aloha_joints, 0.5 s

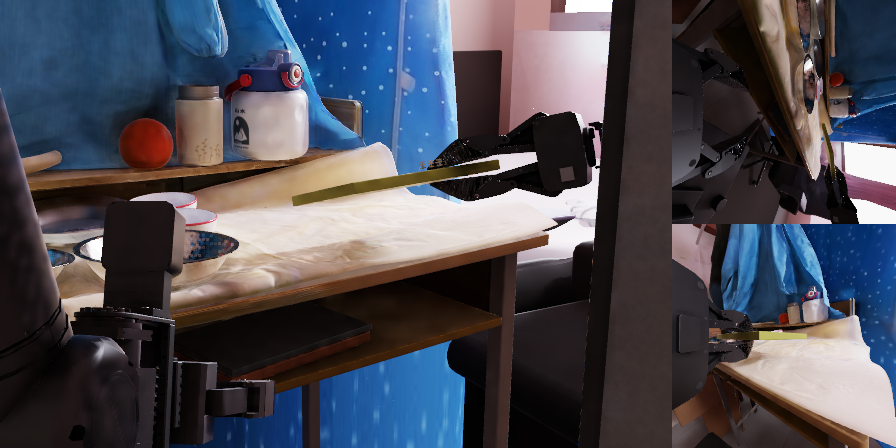R joints 37 -61 56 -119 -132 -37 52, 167 -196 201, 90 36 -24, -27 3 -96, 12. L joints 7 49 -73 -63 21 -55 7, 158 156 58, 56 -73 -38, -79 -61 0, 80. Camera -376 570 363, 66 -72 -23, -74 -68 0
[0.118, 0.851, -1.280, -1.097, 0.370, -0.953, 0.131, 0.87, 0.651, -1.072, 0.978, -2.075, -2.305, -0.651, 0.906, 0.13]

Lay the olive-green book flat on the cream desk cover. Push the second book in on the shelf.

[0.118, 0.851, -1.280, -1.098, 0.370, -0.953, 0.131, 0.86, 0.624, -1.079, 0.906, -2.084, -2.328, -0.593, 0.842, 0.00]
